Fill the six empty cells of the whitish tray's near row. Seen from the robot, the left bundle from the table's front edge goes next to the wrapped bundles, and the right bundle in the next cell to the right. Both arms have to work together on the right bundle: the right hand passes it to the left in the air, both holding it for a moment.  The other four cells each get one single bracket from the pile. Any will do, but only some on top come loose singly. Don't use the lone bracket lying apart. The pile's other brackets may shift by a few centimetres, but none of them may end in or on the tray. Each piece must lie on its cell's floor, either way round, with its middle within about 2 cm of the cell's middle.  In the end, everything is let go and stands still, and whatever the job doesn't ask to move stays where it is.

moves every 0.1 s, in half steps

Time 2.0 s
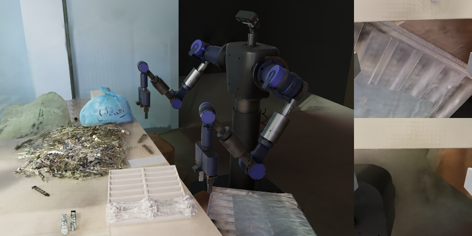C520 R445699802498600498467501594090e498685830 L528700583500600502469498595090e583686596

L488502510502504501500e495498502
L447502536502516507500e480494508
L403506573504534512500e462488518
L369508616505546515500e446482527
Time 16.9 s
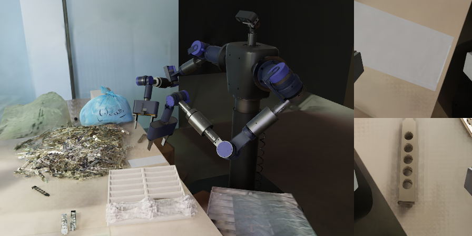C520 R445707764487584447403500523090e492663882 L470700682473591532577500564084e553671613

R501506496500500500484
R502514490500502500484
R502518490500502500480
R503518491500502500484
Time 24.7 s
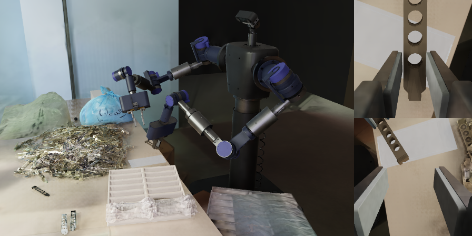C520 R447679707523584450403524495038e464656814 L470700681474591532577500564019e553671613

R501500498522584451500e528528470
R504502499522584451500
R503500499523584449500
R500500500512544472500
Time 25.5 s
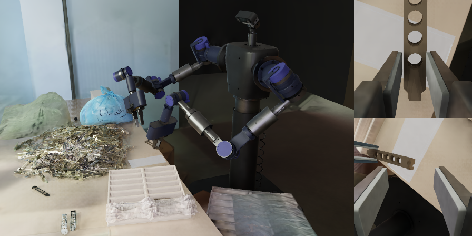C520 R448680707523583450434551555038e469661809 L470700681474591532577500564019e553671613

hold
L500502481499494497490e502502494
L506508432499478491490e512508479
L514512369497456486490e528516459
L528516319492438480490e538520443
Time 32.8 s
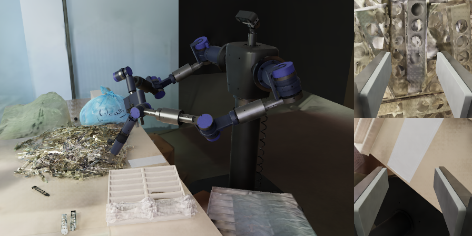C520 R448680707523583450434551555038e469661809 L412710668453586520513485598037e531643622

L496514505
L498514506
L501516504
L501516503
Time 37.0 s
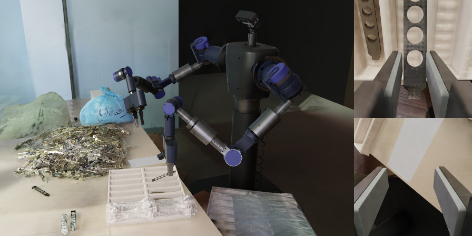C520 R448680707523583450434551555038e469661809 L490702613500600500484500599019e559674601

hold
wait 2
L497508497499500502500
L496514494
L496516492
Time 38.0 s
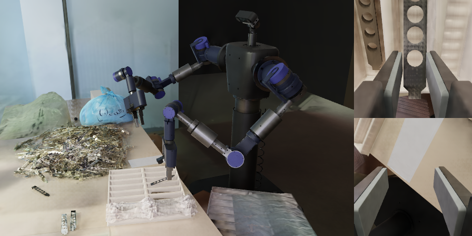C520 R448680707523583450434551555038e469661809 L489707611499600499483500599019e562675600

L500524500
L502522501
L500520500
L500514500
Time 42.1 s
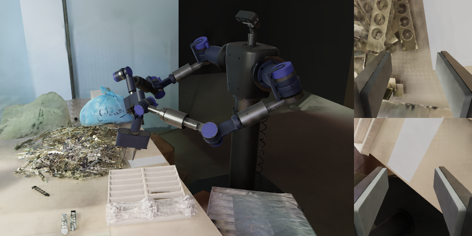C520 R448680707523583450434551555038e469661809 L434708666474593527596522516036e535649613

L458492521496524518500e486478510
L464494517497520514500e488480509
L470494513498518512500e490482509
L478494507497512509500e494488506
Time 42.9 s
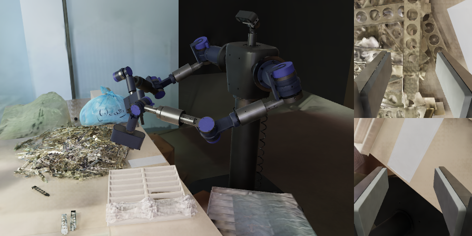C520 R448680707523583450434551555038e469661809 L426707670469590530594533499036e532644616

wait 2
L494508504499502502500
L491518507
L491520507500502500500
L491520507
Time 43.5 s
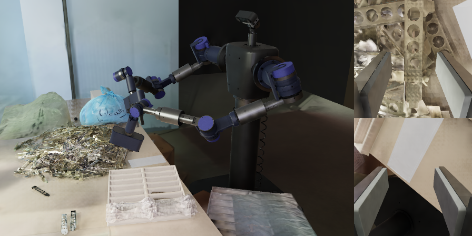C520 R448680707523583450434551555038e469661809 L424710671468590530594534498036e531644618

L492518504
L495514502
L496512501
L496512501
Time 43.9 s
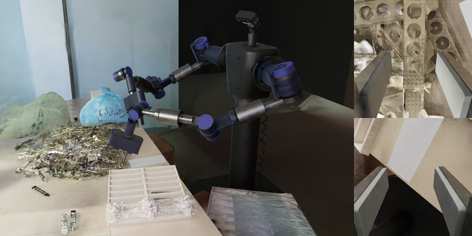C520 R448680707523583450434551555038e469661809 L423714671468590530594534497036e531643620

L496512501
L497510503
L497504501500502500477
L500500500500502500477
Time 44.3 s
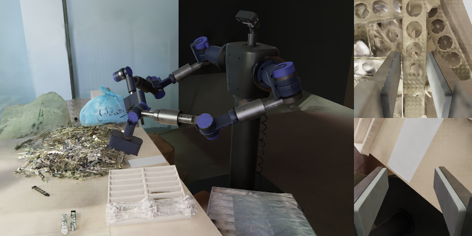C520 R448680707523583450434551555038e469661809 L422715671469590530594534497020e530643622

L500500500500500500493
L500500500500500500495
L500500500500500500495
hold
L500490500500500500506
L500480500
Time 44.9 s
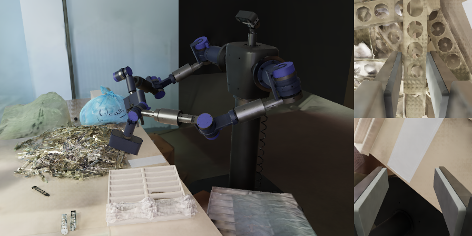C520 R448680707523583450434551555038e469661809 L422715672469590530594534496019e530642622

L498466499
L498456499
L521446484499490497500e503498450
L541440468499480496500e513512428
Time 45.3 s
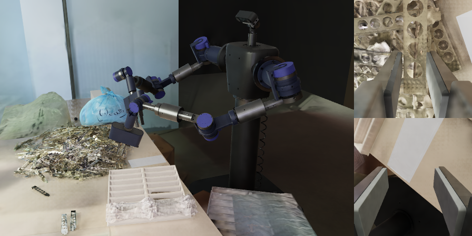C520 R448680707523583450434551555038e469661809 L423704671468590530594533500019e530641617

L526464480501490498500
L507494492
hold
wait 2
L502502501500498500500e499500502
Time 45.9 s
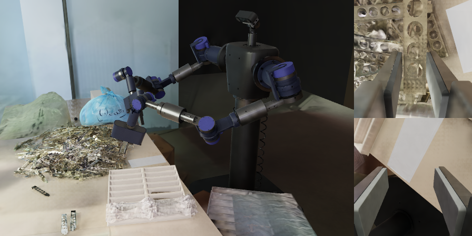C520 R448680707523583450434551555038e469661809 L427701667468591528595532505019e531642611

L509502499499494496500e502504501
L518504496501490492500e504508501
L527506495503484491500e510516497
L534510493503478486500e511522498
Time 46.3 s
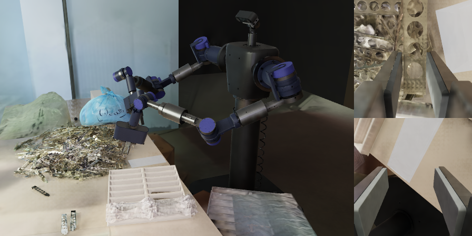C520 R448680707523583450434551555038e469661809 L432702667471592526596526514019e533645611

L543510488504474484500e513524498
L547508483504470484500e517528495
L552508479502466482500e518530496
L556506474502462482500e520530497
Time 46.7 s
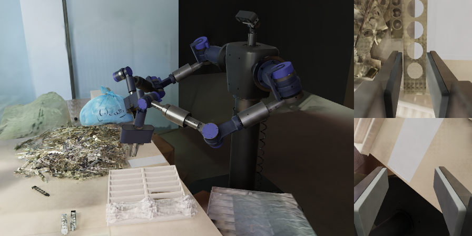C520 R448680707523583450434551555038e469661809 L441703664477595523593514535019e535650610

L557506467500458481500e522532497
L559506462500456481500e522532499
L560502458500452481500e525534496
L562502452498448482500e527534497
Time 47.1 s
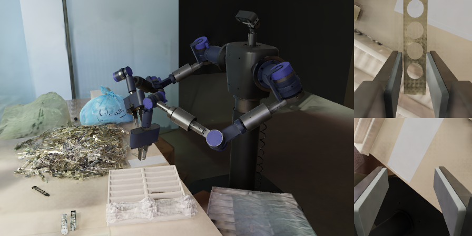C520 R448680707523583450434551555038e469661809 L455704654486598515573500568019e541658610

L563500449497448484500e529536498
L565500445497448484500e529534498
L564500440497446484500e529532498
L562498442497446486500e528530499
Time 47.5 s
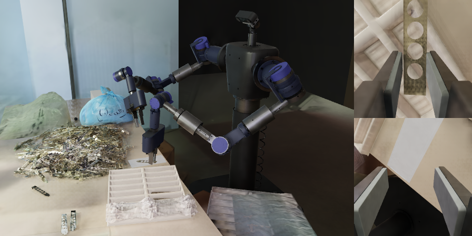C520 R448680707523583450434551555038e469661809 L467703644492599509544495590019e546664609

L560498445496448488500e528528499
L559498449495452490500e526526499
L556498452495454490500e523522500
L550498456495460490500e521520501
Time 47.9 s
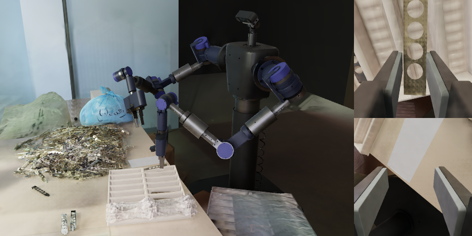C520 R448680707523583450434551555038e469661809 L481702631499600503503497600019e552670609

L544498461495466492500e517516500
L537500469496472494500e516514497
L527500478497478497500e513512498
L515500488498488499500e506506500
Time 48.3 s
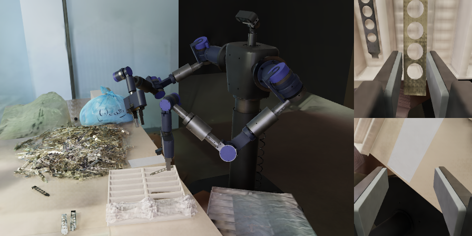C520 R448680707523583450434551555038e469661809 L488702625503600500485500599019e555673609

L505500498e502502501
L501500498
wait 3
L499508497
L496518492
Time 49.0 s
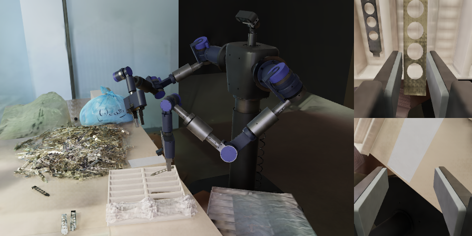C520 R448680707523583450434551555038e469661809 L489703625502600500484500599019e556673609

L496524492
L496524492
L499524496
L501524498
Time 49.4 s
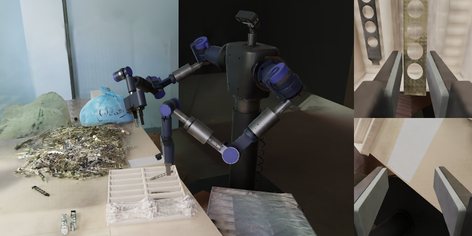C520 R448680707523583450434551555038e469661809 L488707624502600501484500599019e558674608

L500522500
L500518500
L500514500
L500510500
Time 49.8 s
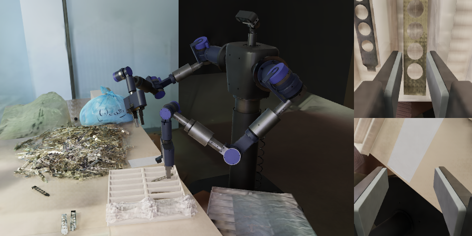C520 R448680707523583450434551555038e469661809 L488712624502600501484500599019e559676607

L500504500501498498514
L501502498501498498505
L500500500500500500495
hold
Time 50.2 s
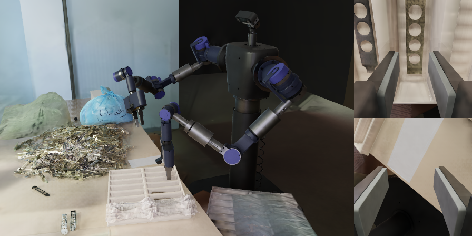C520 R448680707523583450434551555038e469661809 L488713623503600500483500599024e559676607

hold
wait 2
L500482500
L500464500
L505448470500500506515
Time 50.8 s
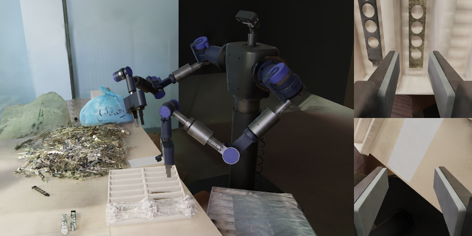C520 R448680707523583450434551555038e469661809 L488708622503600500483500599029e558674606

L512438438498500510515
L514436426498500510519
L513436428498500512515
L514434426498500512520
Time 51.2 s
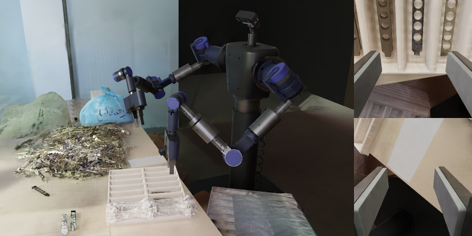C520 R448680707523583450434551555038e469661809 L491694608494600499483500599060e559673598

L513436428498500510516
L514434426498500512519
L513434428498500512515
L506462460498500506500
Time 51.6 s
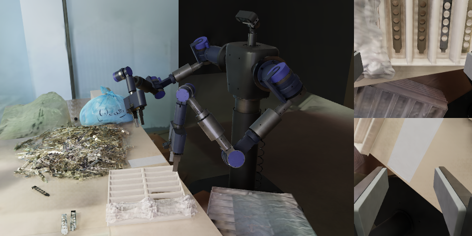C520 R448680707523583450434551555038e469661809 L494681593487599498483500599085e559669589

L502492490
hold
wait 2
R497508497504502499500e498496493
R489530490515510501500e497492480
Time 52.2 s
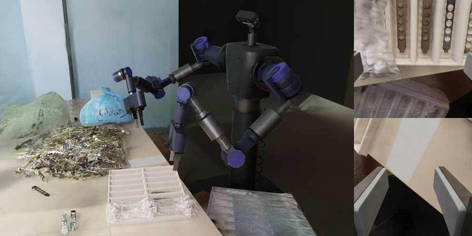C520 R447682707522585452435550558038e468660808 L494680592486599497483500599085e559669588

R481558482526522503500e497488467
R471580481535532509500e499482455
R455590484543540518500e499478444
R439588493546544525500e500470436
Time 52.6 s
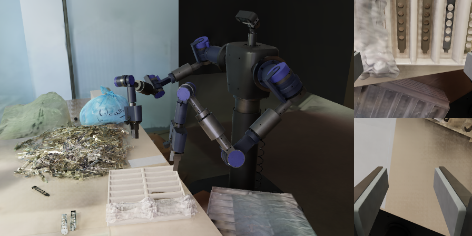C520 R441697705508595471449529581038e468657800 L494680592486599497483500599085e559669588

R424574504543546535500e500468436
R410548512537546543500e503466439
R402524518533544550500e503464439
R402496518525538549500e504466448
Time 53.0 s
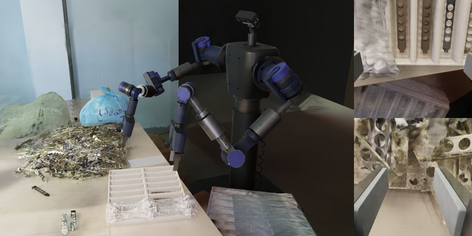C520 R419709708469595506484489598038e469649786 L494680592486599497483500599085e559669588

R410480519519530547500e505470457
R431472513512522538500e503478469
R462480505504510523500e502486482
R485492501501504509500e498492495
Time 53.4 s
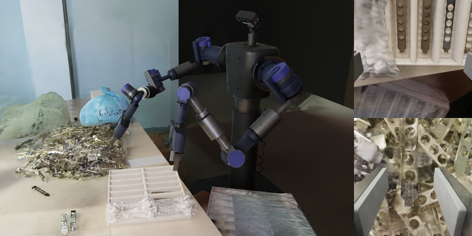C520 R407705710449584518501479598038e470646780 L494680592486599497483500599085e559669588

hold
hold
hold
hold
R500508500
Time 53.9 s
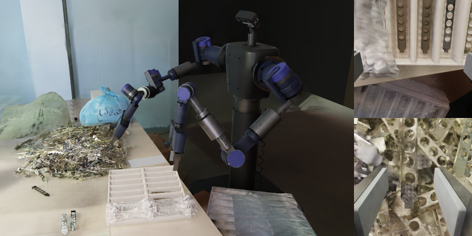C520 R407705710449584518502480598038e470646779 L494680592486599497483500599085e559669588

R500516500
R500518500
R502518501503500499500e526524488
R501518503e529528489
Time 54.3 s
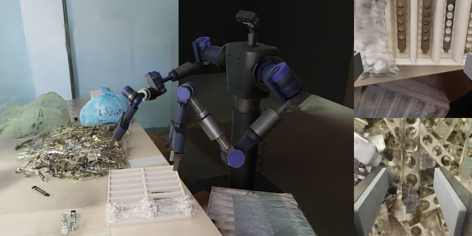C520 R406707710449584519502479598038e472648778 L494680592486599497483500599085e559669588

R501518503
R501516503
R501514503
R501512503e518520498
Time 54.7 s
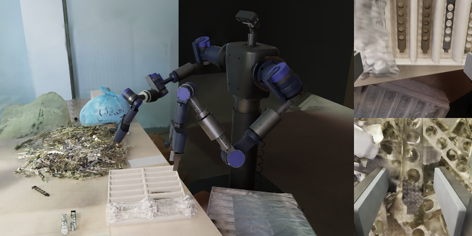C520 R407711711449584519502479598038e474651778 L494680592486599497483500599085e559669588

R501512503e520522497
R501508503500500500477
R502502501500500500477
R500500500500500500492
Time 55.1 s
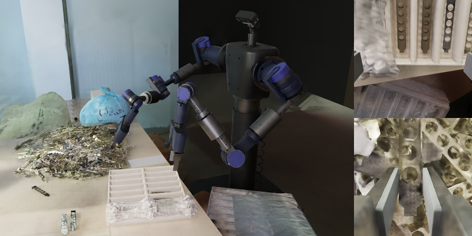C520 R407712711449584519502479598019e477653777 L494680592486599497483500599085e559669588

hold
hold
hold
R500490500500500500506
R500480500
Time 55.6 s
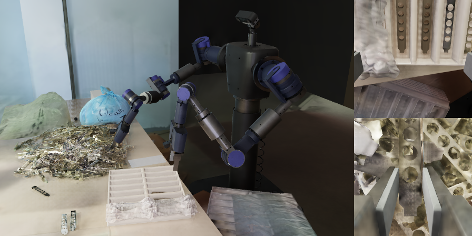C520 R407711711449584519501479598019e477653777 L494680592486599497483500599085e559669588

R500468500
R500458500e505498493
R518446481492500493500e509498488
R536440464483500488500
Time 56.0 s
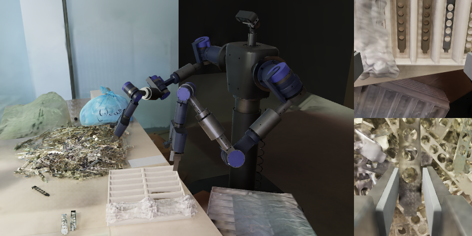C520 R409701708452586516501483598019e477652776 L494680592486599497483500599085e559669588

R525466477490498492500
R505490493
hold
hold
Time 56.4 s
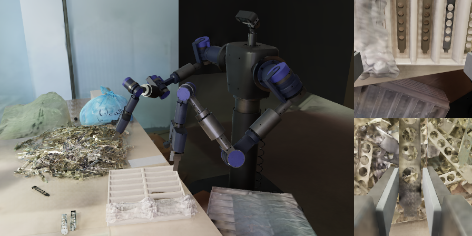C520 R411698706454588513500486599019e477651775 L494680592486599497483500599085e559669588

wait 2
R509502486496498499500e501500496
R537510445489496496500e507494486
R569514397482494491500e516486468
R606516360475490487500e523480453
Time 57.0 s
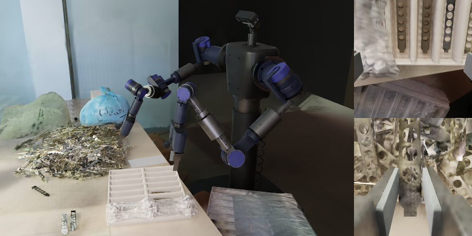C520 R419700695457590505497493600019e479650772 L494680592486599497483500599085e559669588

R637514339468490482500e529476449
R659510337468492476500e533474444
R672504343469496474500e538470442
R675498357472498473500e539470446
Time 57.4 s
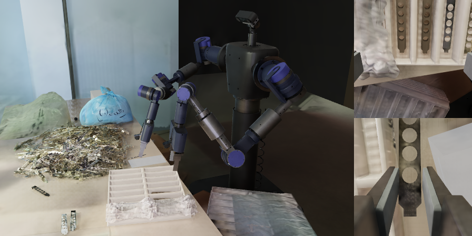C520 R456703657475594479494521598019e488645759 L494680592486599497483500599085e559669588

R664496381476500472500e530466453
R642492407482502474500e510460465
R607492434486504480500e491456478
R566492460491502488500e471458492
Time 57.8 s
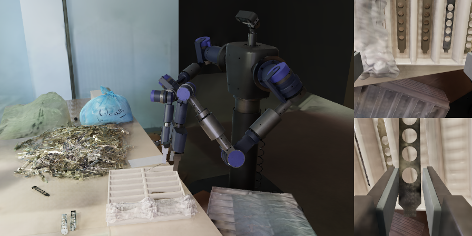C520 R484701639491594467500534594019e499644751 L494680592486599497483500599085e559669588

R524496485e457458501
R505500498e449460507
Re446460508
Re446460508
Re446460508
R499508496504500501500
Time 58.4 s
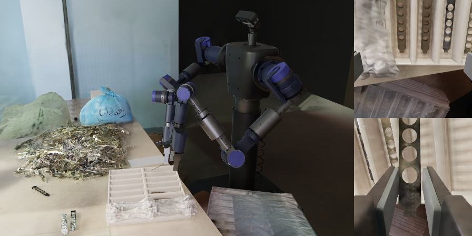C520 R485701638492594466501534594019e500644750 L494680592486599497483500599085e559669588

R497518490508498503500
R499522491508498503500
R503520492504498499500
R503522497
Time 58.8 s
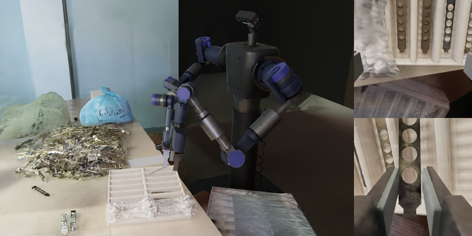C520 R484706636491595470499530595019e508641745 L494680592486599497483500599085e559669588

R503524499
R500522500
R500520500
R500514500
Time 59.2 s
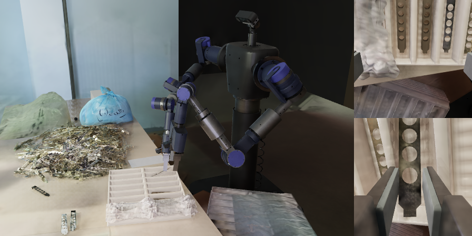C520 R484710636491595470499530595019e509642745 L494680592486599497483500599085e559669588

R500508500
R500504500500500500514
R500502500500500500505
hold
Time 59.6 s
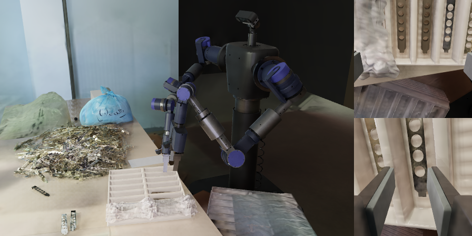C520 R484711636491595470499530595025e509642745 L494680592486599497483500599085e559669588

hold
hold
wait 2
R500482500
R500464500
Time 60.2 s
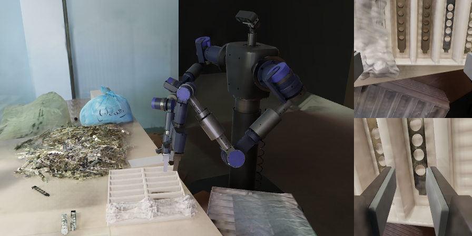C520 R484709636491595470498530595024e509642745 L494680592486599497483500599085e559669588

R484448520506500506513
R466438541510498512513
R476464525505498508500
R494490506
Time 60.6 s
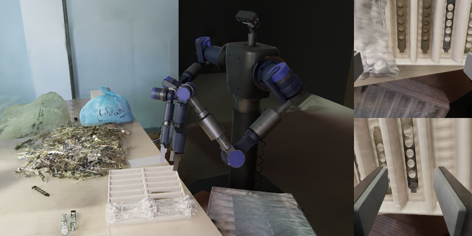C520 R480700641486596474496525597037e507641745 L494680592486599497483500599085e559669588

hold
hold
hold
R481500506e495500502
R432496530502502507500e468508518
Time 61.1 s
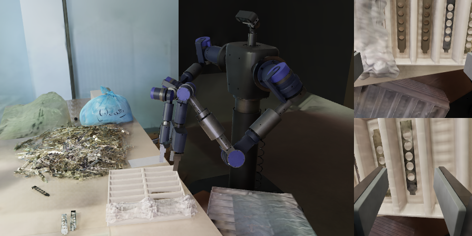C520 R477699642485595474496525597037e504642747 L494680592486599497483500599085e559669588

R374492565505504517500e435520544
R326494605507504522500e408530573
R303496644512502526500e392538599
R305498674518500528500e390538622
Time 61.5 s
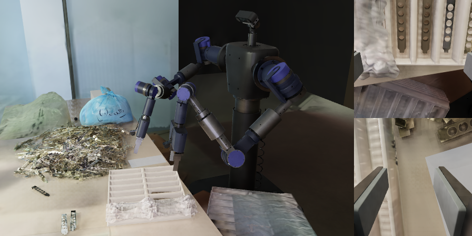C520 R446698662471593479493520598037e489647760 L494680592486599497483500599085e559669588

R318506704522500527500e393536642
R342512719527498527500e405532655
R372516724532496524500e421524659
R408520711534494519500e439514650
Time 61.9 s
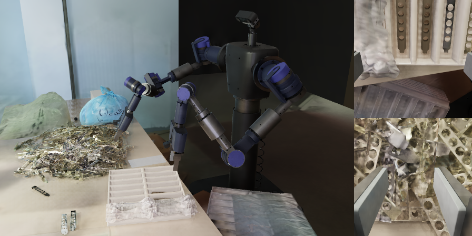C520 R410700712451587499488495599037e468653794 L494680592486599497483500599085e559669588

R436520689529494513500e457508636
R460514645523496508500e473504605
R482510585515498505500e487500559
R492504533e496500522
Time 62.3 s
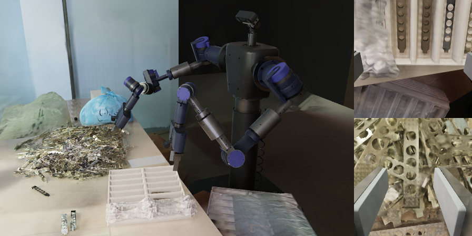C520 R403703737446584510486480597037e462654813 L494680592486599497483500599085e559669588

R498502506
hold
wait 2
R499508502
R499516502499502497500
